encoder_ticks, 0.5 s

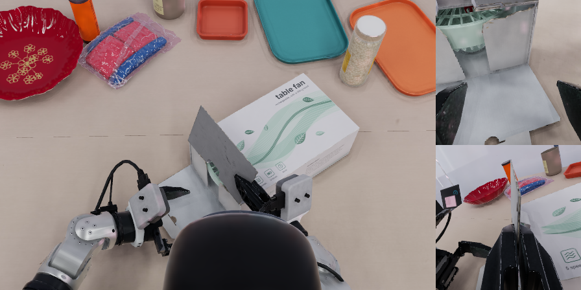R joints -5 1 6 -33 22 38 18, 302 -10 128, 79 62 -1, 57 -74 -36, 2. L joints -15 42 -20 2 -27 1 -46, 276 68 47, 37 -87 -32, -92 -39 -3, 80. Camera -60 14 815, 52 2 -85, 5 -100 1
1992,2057,2118,1677,2293,2483,2250,2,1878,2531,1820,2070,1746,2057,1519,80

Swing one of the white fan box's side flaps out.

2007,2066,2133,1670,2274,2464,2232,0,1808,2472,1800,2204,1747,1995,1450,81
